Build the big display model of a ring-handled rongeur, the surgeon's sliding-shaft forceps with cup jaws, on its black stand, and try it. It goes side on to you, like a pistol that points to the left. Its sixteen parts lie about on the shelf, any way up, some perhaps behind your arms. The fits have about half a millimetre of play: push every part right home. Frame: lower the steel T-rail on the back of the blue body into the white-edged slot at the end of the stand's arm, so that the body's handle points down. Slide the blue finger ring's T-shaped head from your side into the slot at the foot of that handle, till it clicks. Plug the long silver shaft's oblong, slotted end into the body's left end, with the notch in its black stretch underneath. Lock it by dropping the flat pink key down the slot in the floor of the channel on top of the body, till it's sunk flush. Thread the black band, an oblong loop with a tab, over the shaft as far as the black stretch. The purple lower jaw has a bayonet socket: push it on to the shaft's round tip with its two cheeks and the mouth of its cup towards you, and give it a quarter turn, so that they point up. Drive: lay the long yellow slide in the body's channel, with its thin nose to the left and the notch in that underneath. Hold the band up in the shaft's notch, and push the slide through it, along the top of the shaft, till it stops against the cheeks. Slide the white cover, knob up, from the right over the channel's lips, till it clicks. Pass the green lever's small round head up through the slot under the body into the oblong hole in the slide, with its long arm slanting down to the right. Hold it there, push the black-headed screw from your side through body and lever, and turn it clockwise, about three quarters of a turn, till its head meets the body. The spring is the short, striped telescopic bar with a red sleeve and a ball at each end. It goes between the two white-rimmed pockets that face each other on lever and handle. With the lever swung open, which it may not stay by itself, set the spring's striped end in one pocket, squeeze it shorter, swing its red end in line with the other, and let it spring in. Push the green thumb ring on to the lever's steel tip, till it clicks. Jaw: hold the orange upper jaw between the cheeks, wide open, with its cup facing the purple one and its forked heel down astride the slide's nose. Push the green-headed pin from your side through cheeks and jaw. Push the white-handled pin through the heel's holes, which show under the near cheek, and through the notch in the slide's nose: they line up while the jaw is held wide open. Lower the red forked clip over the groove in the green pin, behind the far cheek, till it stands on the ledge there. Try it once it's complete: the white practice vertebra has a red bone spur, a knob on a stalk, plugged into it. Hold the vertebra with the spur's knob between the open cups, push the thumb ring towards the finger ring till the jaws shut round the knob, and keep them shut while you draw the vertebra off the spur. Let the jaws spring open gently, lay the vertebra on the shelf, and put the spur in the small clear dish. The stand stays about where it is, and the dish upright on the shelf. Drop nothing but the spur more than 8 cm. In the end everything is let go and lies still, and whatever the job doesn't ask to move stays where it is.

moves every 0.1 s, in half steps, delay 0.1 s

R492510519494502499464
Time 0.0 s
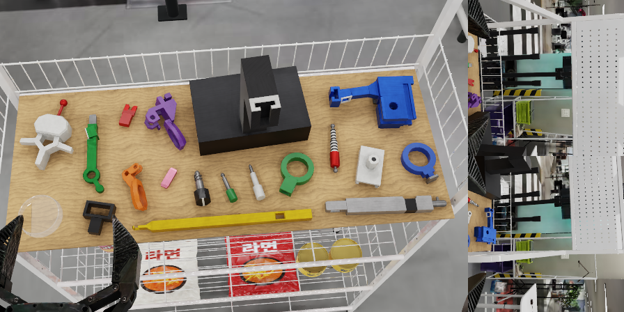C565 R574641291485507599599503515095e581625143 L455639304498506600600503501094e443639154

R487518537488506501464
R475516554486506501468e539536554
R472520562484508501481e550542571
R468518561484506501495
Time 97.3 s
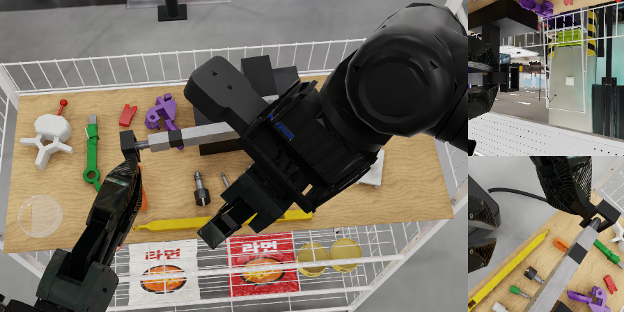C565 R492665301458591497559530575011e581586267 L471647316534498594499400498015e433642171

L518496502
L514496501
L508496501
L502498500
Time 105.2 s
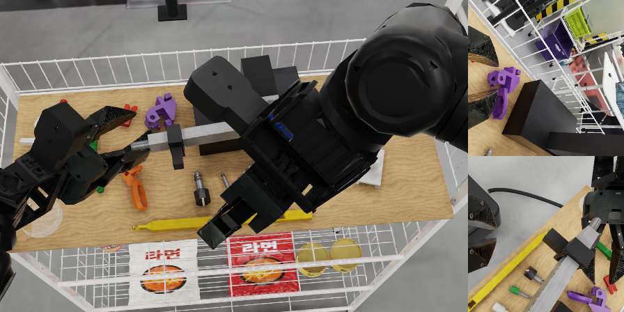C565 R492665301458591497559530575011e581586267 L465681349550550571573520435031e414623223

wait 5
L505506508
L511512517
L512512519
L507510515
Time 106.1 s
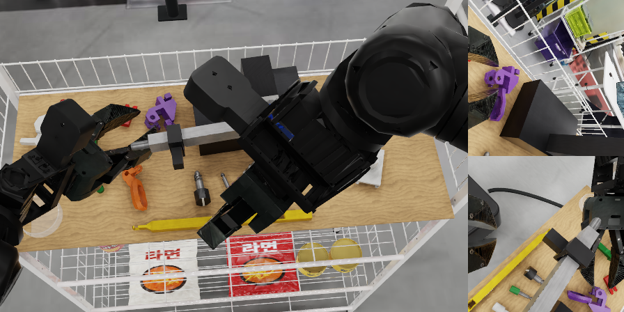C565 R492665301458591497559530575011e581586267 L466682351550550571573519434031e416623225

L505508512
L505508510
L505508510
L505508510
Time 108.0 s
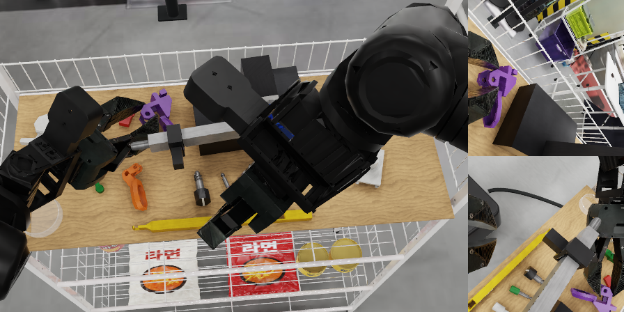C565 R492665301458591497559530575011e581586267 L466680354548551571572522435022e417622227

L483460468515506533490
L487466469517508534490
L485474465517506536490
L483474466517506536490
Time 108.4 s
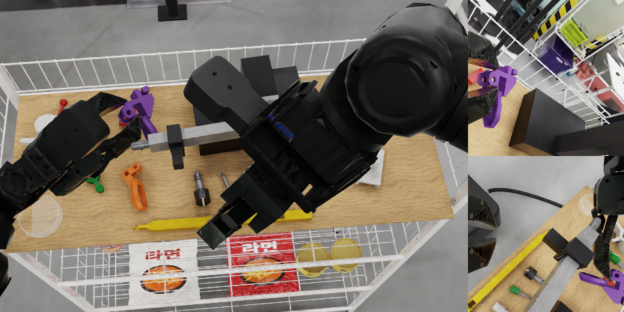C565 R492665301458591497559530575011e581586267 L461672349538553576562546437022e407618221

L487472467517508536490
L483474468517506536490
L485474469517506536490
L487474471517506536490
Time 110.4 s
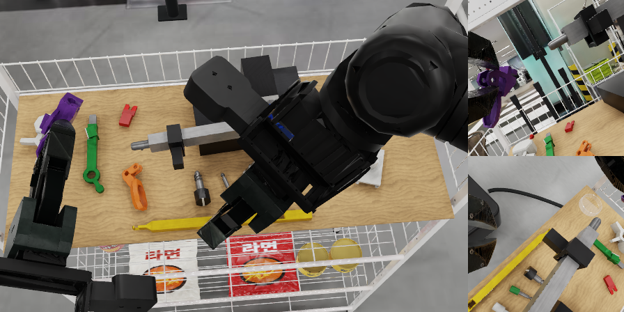C565 R492665301458591497559530575011e581586267 L447646328495517598452586482022e396608216

L491486485515502537490
L495486486517502536490
L497492484517502536490e505516492
L501496484517502538490e507518489
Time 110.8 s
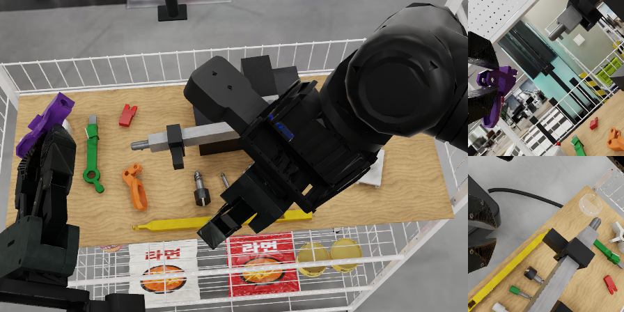C565 R492665301458591497559530575011e581586267 L446641324495502600428569495022e397608217

L504506482517500538490
L507508485517500536490
L514514483517502536490
L518518481517502536490
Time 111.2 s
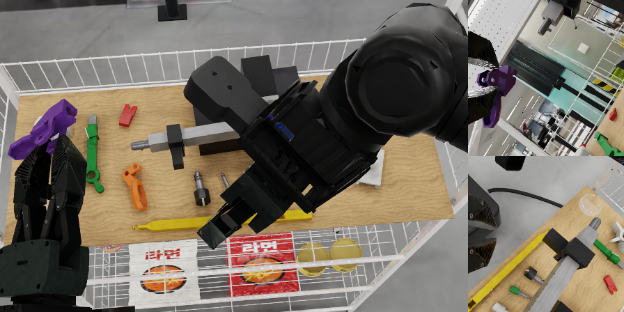C565 R492665301458591497559530575011e581586267 L448640321497487599412548504022e399612217

L522522482519502536490
L522520484519500536490
L520522484519500536490
L520520482519500536490
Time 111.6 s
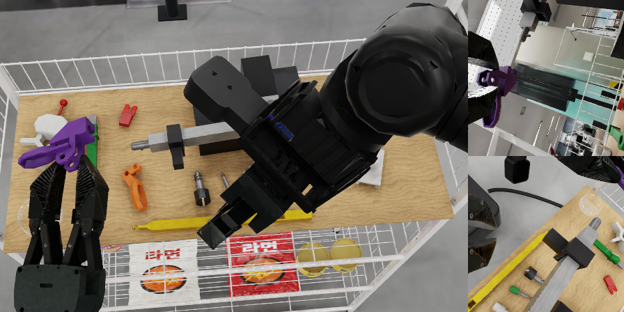C565 R492665301458591497559530575011e581586267 L453643317503476597404526510022e403616217

L520520484515500531490
L517516489514500525490
L515510493510500519490e511518491
L510508497505500512490e507512491
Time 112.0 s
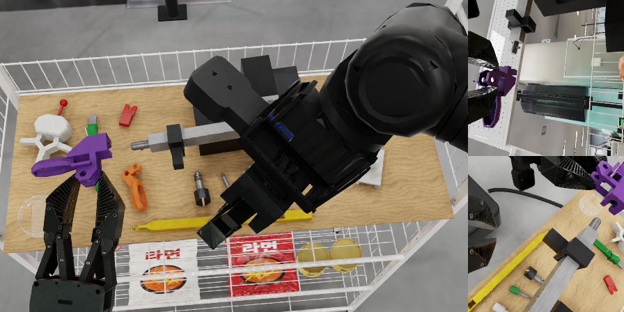C565 R492665301458591497559530575011e581586267 L458646313512465593401501513022e407620217

L512504497503500506490
L514502499
L516502501502500502490
L516502501502500504490
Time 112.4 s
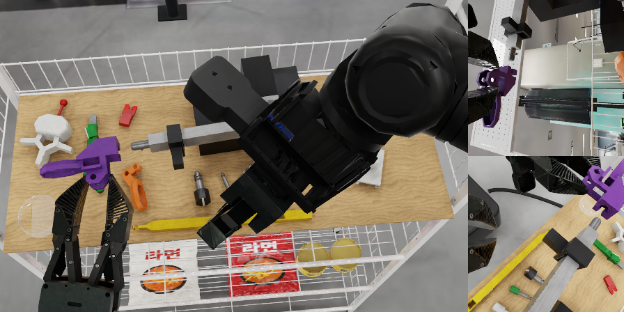C565 R492665301458591497559530575011e581586267 L460647313513463592401496513022e408622216

L512502501
L504500500
hold
hold
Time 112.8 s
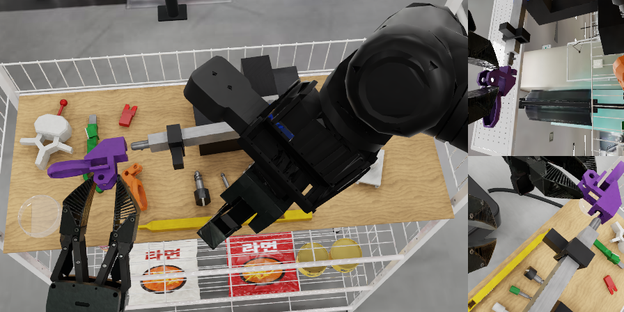C565 R492665301458591497559530575011e581586267 L462648313514463592401494513022e409622216

hold
L506498503496500498490
L509498507492500497490
L512496503
L506498501
hold
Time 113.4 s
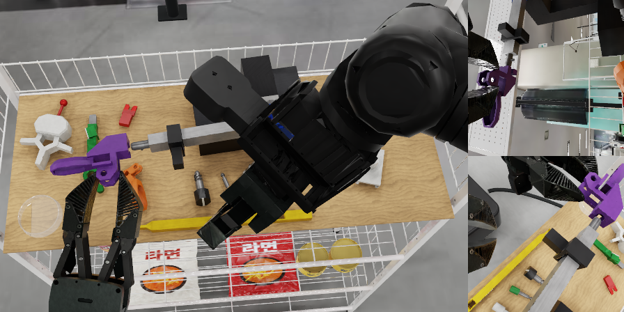C565 R492665301458591497559530575011e581586267 L463647314513466593401496512022e408622216

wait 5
L508500501
L514500501
L516500501
L514498501
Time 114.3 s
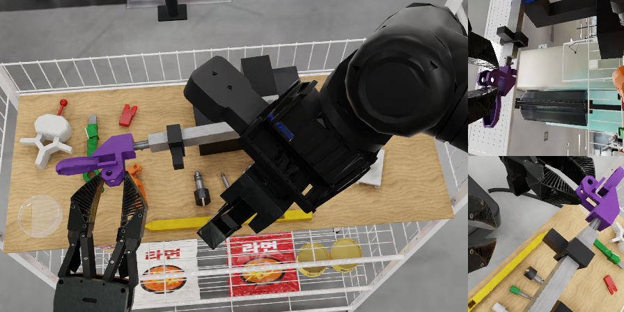C565 R492665301458591497559530575011e581586267 L465648314514466593401496513022e408622217

L508498501
hold
hold
hold
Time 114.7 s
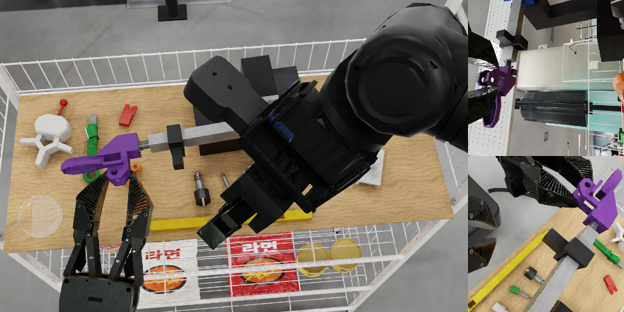C565 R492665301458591497559530575011e581586267 L466648314514466593401496513022e409622217

L508498501
L512498501
L516498501
L510500501
L510500501
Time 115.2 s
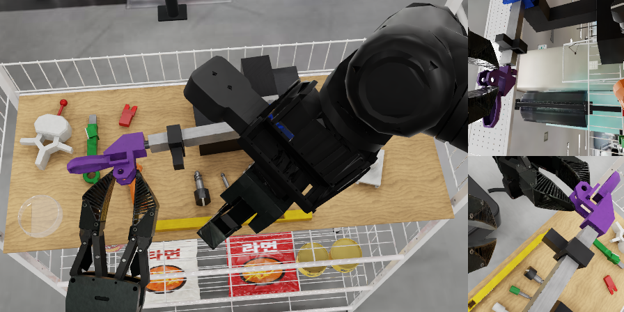C565 R492665301458591497559530575011e581586267 L468648315514466593401496513022e410623218

L510500501
L508500501
L504498500
hold
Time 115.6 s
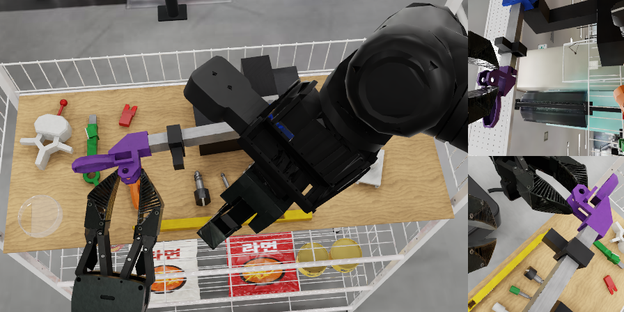C565 R492665301458591497559530575011e581586267 L469648315513466593401496513022e410623218

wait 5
L502498498492500499490
L502496498486500497490
L504492496480502494490
L504492496476502496490
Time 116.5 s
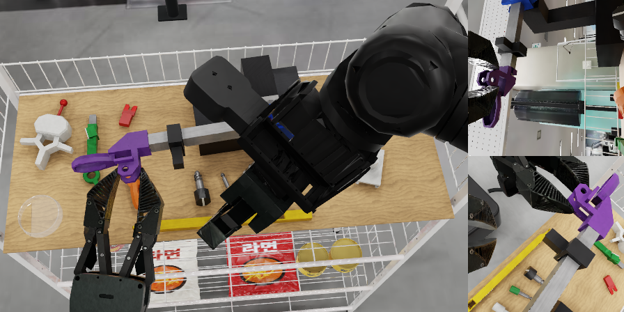C565 R492665301458591497559530575011e581586267 L469647315512472595401498512022e407620217

L504490496474502496490
L504490496474500494490
L504490496474500494490
L504490498474502494490
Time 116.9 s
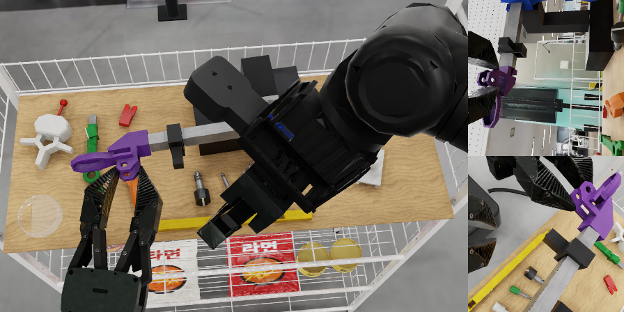C565 R492665301458591497559530575011e581586267 L469646315512490599401504512022e400613216

L502490498474502496490
L502490498474502496490
L504490498474502494490
L504490500476502494490
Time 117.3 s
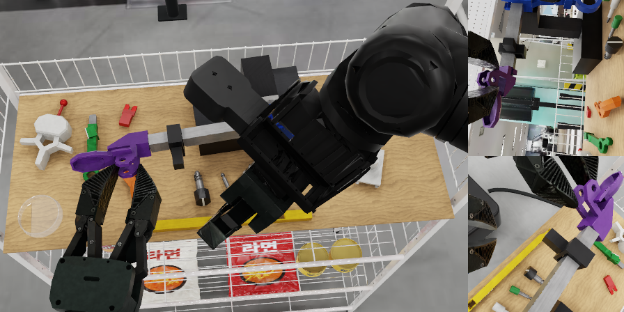C565 R492665301458591497559530575011e581586267 L469645315512509599401509512022e394605214

L502490500476500496490
L502490500474500496490
L502490502474502496490
L502490502476502496490
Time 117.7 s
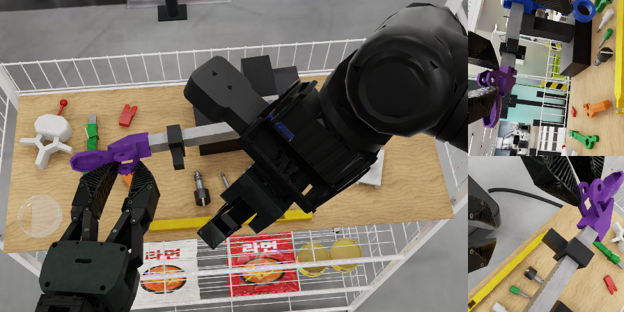C565 R492665301458591497559530575011e581586267 L469644315513526596402515509022e391598214

L502490502476502496490e490478497
L502490502474502496490
L502492504474500494490
L502492504476500494490
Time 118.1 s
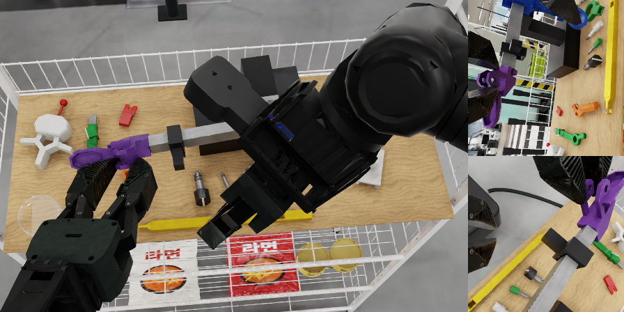C565 R492665301458591497559530575011e581586267 L469642316515543589402520507022e389593214

L502492504476502496490
L501492506476502496490
L501492508476500496490
L499494508474500496490
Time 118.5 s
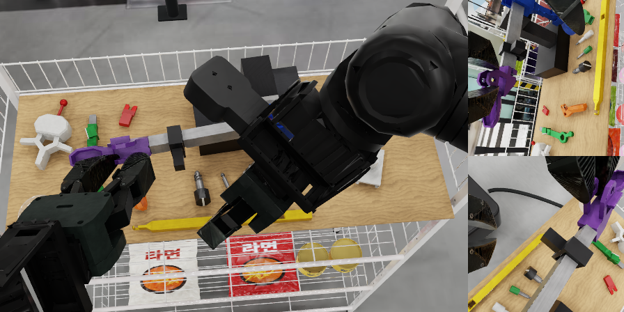C565 R492665301458591497559530575011e581586267 L469642316517558580403524503022e389588217

L499494508474502496490
L499494508474502496490
L499494508474500494490
L499494508476500496490
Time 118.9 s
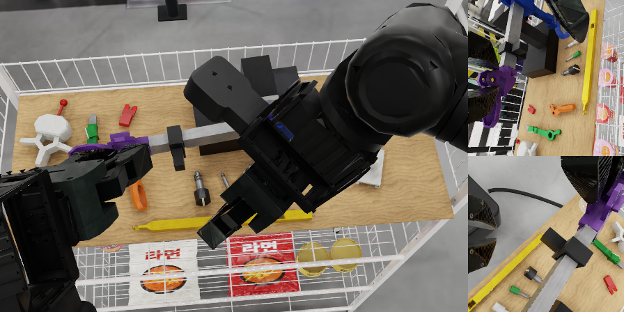C565 R492665301458591497559530575011e581586267 L469641317520572567404527499022e390584221

L499496510476500496490
L499496510474500496490
L499496510474500494490
L499496510474500494490
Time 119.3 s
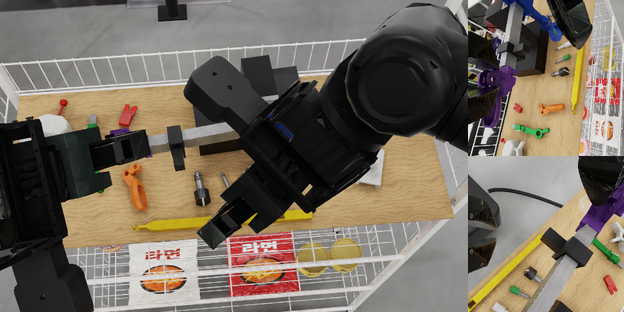C565 R492665301458591497559530575011e581586267 L468640318522582553405529494022e393581227

L499496510474498496490
L499498510474498496490
L499498508476500494490e529500535
L499498508480500494490e527502531
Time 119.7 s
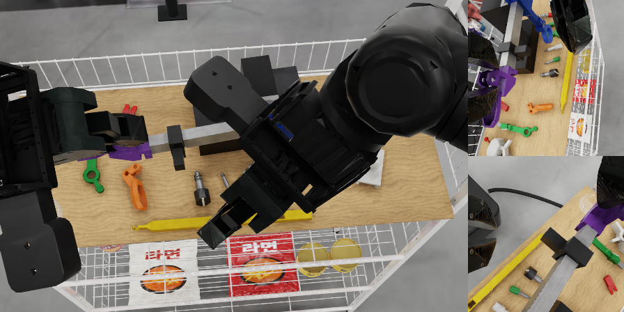C565 R492665301458591497559530575011e581586267 L468640319525589537405531489022e398579234

L499500506488498497490
hold
hold
hold
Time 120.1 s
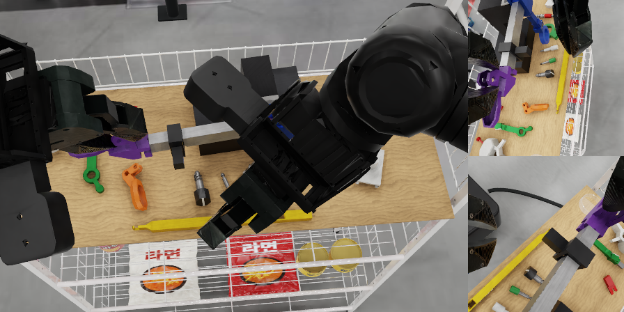C565 R492665301458591497559530575011e581586267 L468640320526591531406531487022e401579238

hold
L502500500500500500514
L500500500500500500510
L500500500500500500508
hold
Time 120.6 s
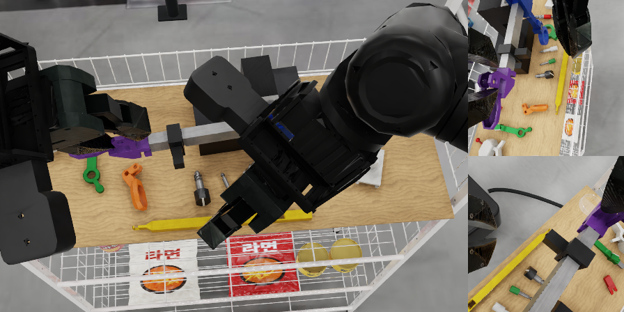C565 R492665301458591497559530575011e581586267 L469640320526591531406531487030e401579238

hold
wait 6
R515492493502502500500 L495480490
R531484487506506503500 L490460481
R544476480510508503500 L502474460498488498500
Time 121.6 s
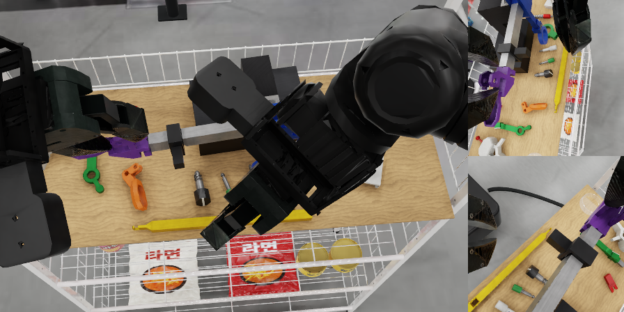C565 R494664301458591499560529575011e585586267 L467637319526592531406531486031e400579236

R547474472510508503500 L515500441496476498500
R539476473508506503500 L524518434494480497500
R545476472508506503500 L528522438494480497491
R551470468512508505500 L525528440492476497491
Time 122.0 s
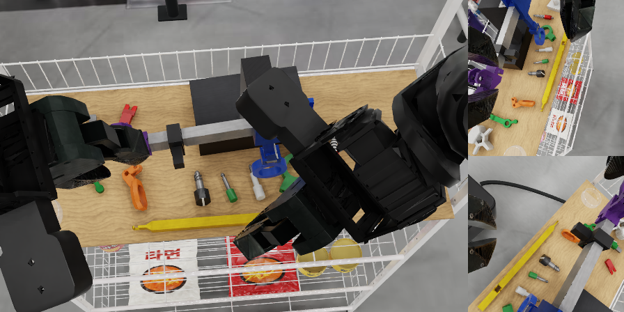C565 R504659297457590507564525573011e600587261 L469637309522592533410532471030e395580230

R553472471512508503500 L530532438492478497492
R551472466510508503500 L526536450492474497500
R553468469510508505500 L528540460492470497500
R542476476508506503500 L525532470492478497500
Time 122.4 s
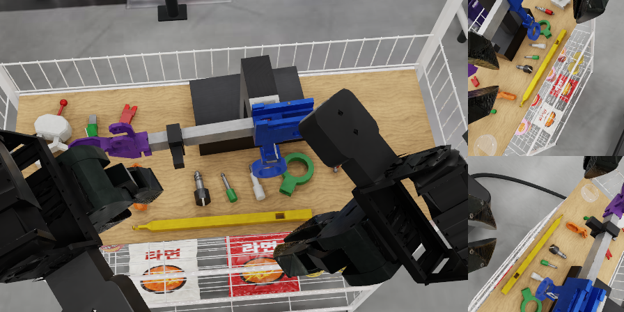C565 R515653292456588517569521570011e615587253 L473643300517593533418532452022e394584227

R530482479508504503500 L528536478492476497500
R530482479508504503500e537504463 L525542490490466497500e532546527
R521488488 L533552491488462495500e543552534
R505496494 L532548501488462495500
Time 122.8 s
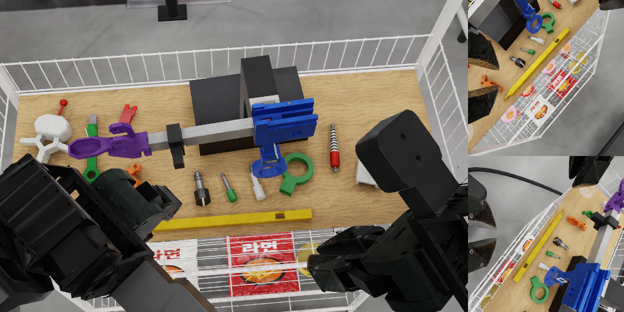C565 R522649288455586524571518568011e624586245 L478650298512594531432531434022e399590232

L530548505488462497500
L527550508490460497500
L527552508490460497500
L526552506488460497500
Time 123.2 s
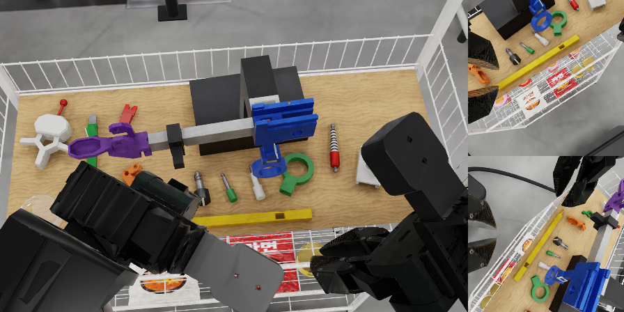C565 R522649288455586524571518568011e624586244 L484659300507596528454528415022e409598239

L525550508488460497500
L525550510488460497500
L525550510488460497500
L523550510490460497500
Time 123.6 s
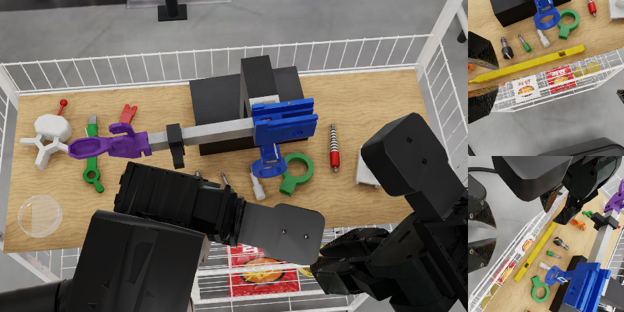C565 R522649288455586524571518568011e624586244 L490668302502598522481522404022e423604246

L521548514492466497500
L517544518492474499500
L512534519494480499500
L509524515496486498500
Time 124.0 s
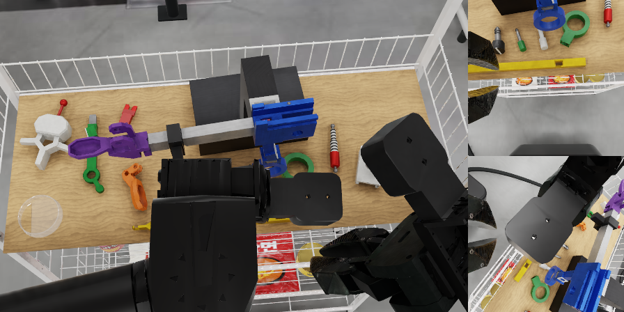C565 R522649288455586524571518568011e624586244 L494676305499599517502517402022e435609248

L505518512498492498500
L505514512
L505512512
L505512510
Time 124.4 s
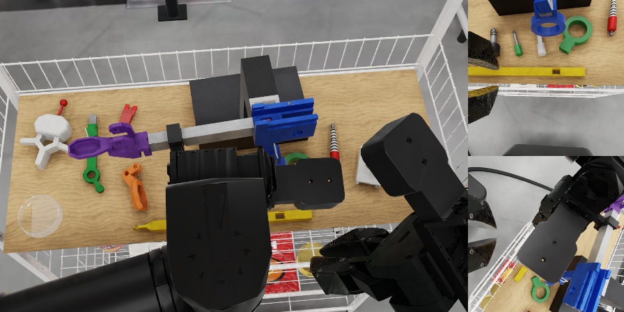C565 R522649288455586524571518568011e624586244 L495679309499599516507516402022e439611248

L503512510
L505512508
L503510510
L504508504
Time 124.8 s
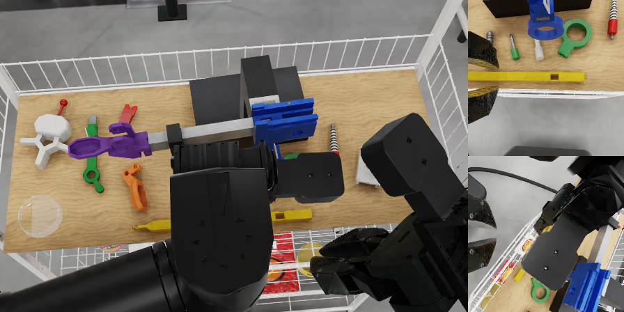C565 R522649288455586524571518568011e624586244 L495681311499599516507516402022e440612248

L502504500
L502502498
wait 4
L502516500
L502526502
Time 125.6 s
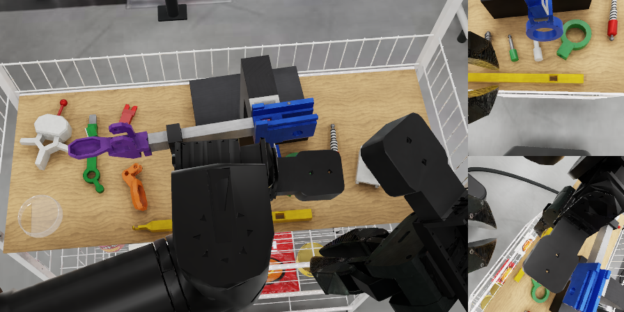C565 R522649288455586524571518568011e624586244 L496682311499599516508516402022e441612248

L500528502
L500520504
L500516502
L500516502
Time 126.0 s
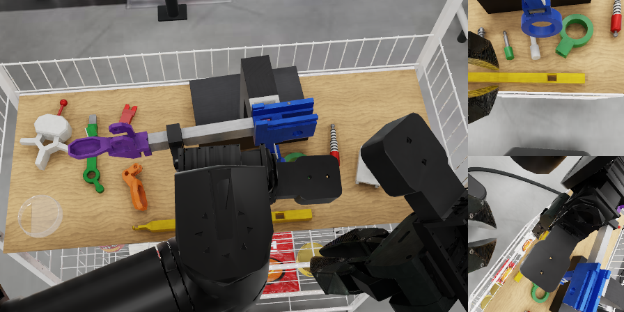C565 R522649288455586524571518568011e624586244 L496687312499599516507516402022e443614247

L500516502
L500516502
L500514502
L500508500498500500478
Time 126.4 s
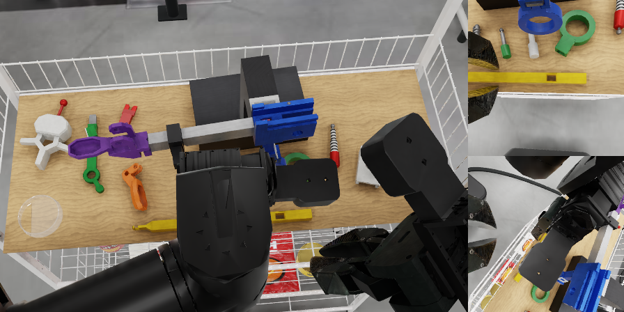C565 R522649288455586524571518568011e624586244 L496690313499599516507516402022e443615246

L500502500498500500478
L500500500500500500485
L500500500500500500486
L500500500500500500486
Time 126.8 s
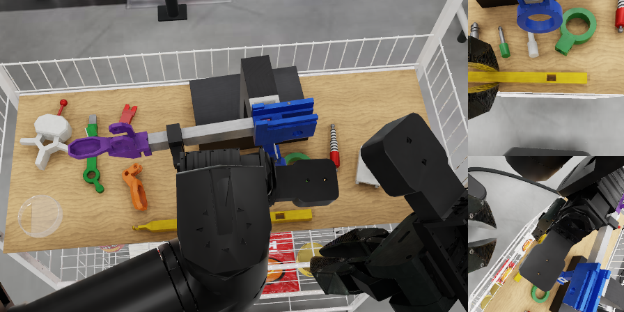C565 R522649288455586524571518568011e624586244 L496691313499599515507515401014e443615246

L500500500500500500486
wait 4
L500478500
L500456498
R511482491500498500509 L491442483512508495490
R522464484500496500509 L483444466523516488490
R529442491502494500507 L482462450523518486490
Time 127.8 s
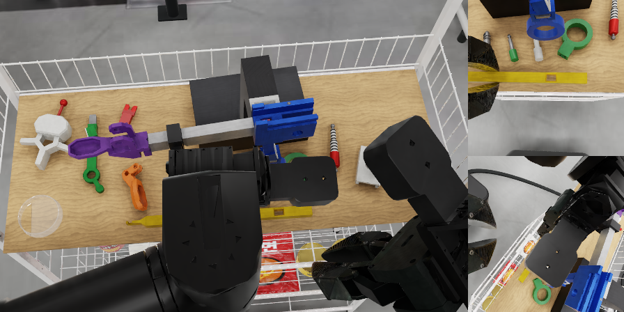C565 R524647286455586523570518569015e625585244 L494682311502598520505520402014e437614245

R529432493504492502500 L490472451521518486490
R526434496504492502500 L492480459519516488490
R498450520 L493478465519514490490
R468462543502496500500 L493474469519514490490
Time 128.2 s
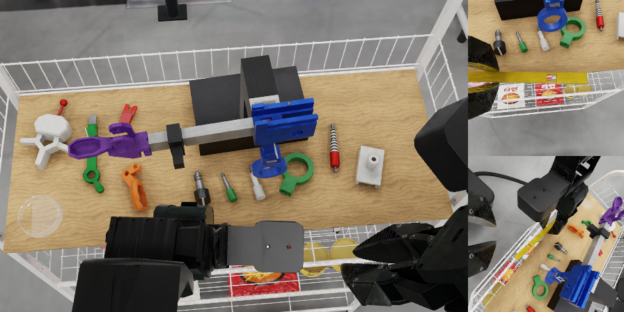C565 R528636284453586521566518573019e628579242 L490677302513593534497535406014e420617235

R455466554 L493472469521514490490
R473478538 L494482479512508495490
R472486540 L498476482514510497490
R462490547500498500500 L495466486522512496490e464500455
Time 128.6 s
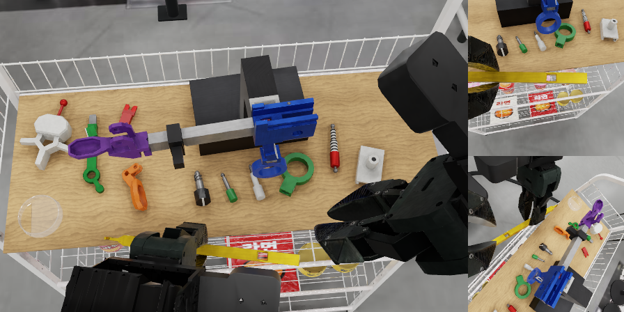C565 R521630292452585521564518574019e620577250 L489673298520588544491546412014e411618225

R453488552 L494464477522514496490e459498446
R460488549 L496454480526516498490
R464490545 L495438486532516499490
R479494528 L499432486536518501490
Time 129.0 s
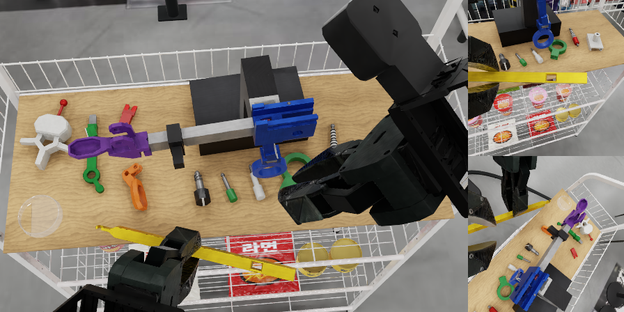C565 R513628300452585520563518575019e612577257 L487666295526580555485559421014e404617217

R495498512 L501434486536518503490
R502500502 L503436488534518503490
R502500502 L503434490534516501490
L506436499534518499490
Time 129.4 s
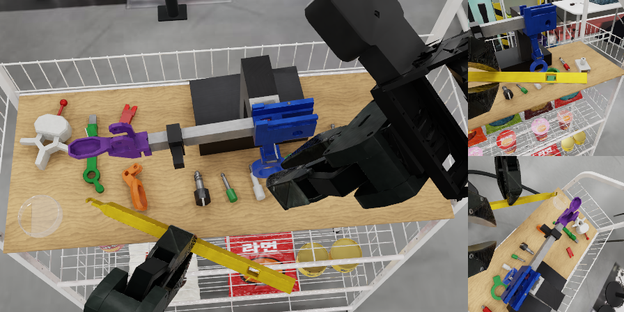C565 R510627303452585520564518575019e608576259 L487651294533561572474579444014e395610208

L510442503534518499490
L515448517534518497490
L524454526533520495490
L526466542531520491490
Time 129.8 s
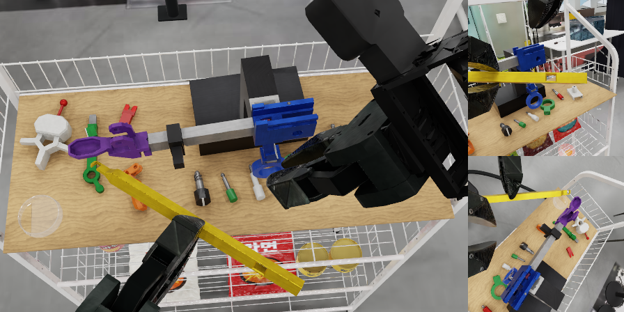C565 R510627303452585520564518575019e608576259 L490639295545542579471590469014e390604203

L528472549529520491490
L515486537518512496490
L513488531514508495490
L520486528513510493490
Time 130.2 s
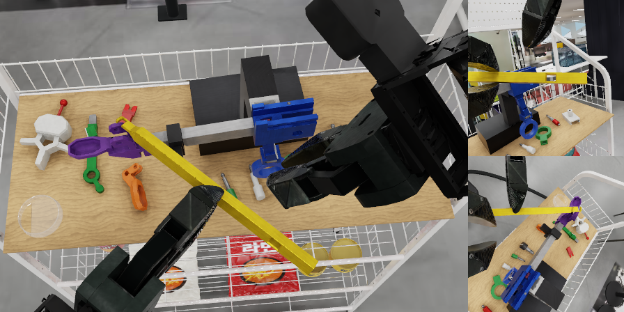C565 R510627303452585520564518575019e608576259 L495635302555527579473595487014e390603204

L515488529512508495490
L510490525510506495490
L510492519508506497490
L507492517506504499490
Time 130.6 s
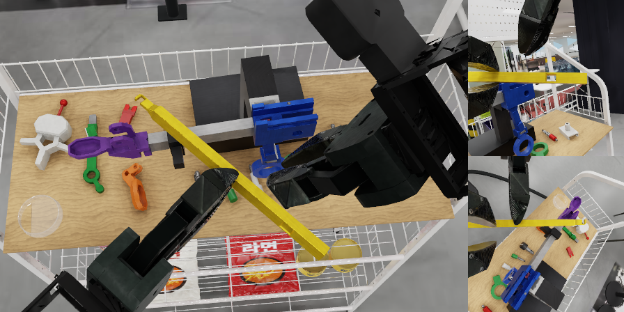C565 R510627303452585520564518575019e608576259 L499633307562518577477597496014e391605207

L507490515508504497490
L507490515508504497490
L507494515506504499490
L509492513506504497490
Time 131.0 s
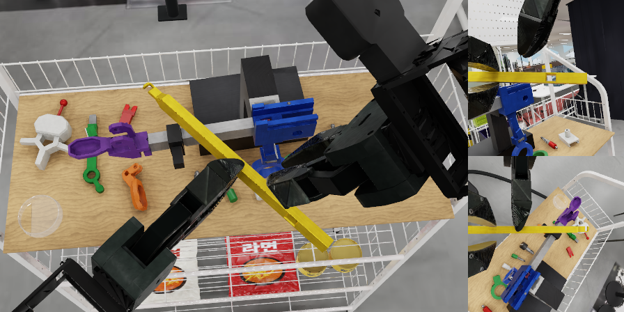C565 R510627303452585520564518575019e608576259 L501632309565513575479598501014e392606209

L503492510e506510501
L499496506
hold
hold
